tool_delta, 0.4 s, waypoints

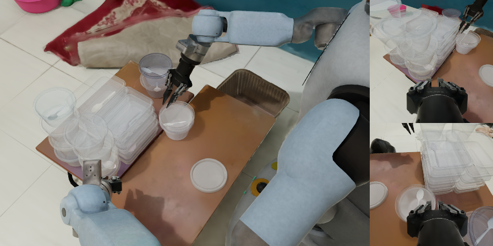R -59 1039 829, -44 82 -37, -72 -7 70, 18. L -206 1006 533, -1 77 64, 100 0 1, 19. Camera 1143, 0 81 59, 100 0 0

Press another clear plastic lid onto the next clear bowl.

R509500486500500500501 L500500500500500500499
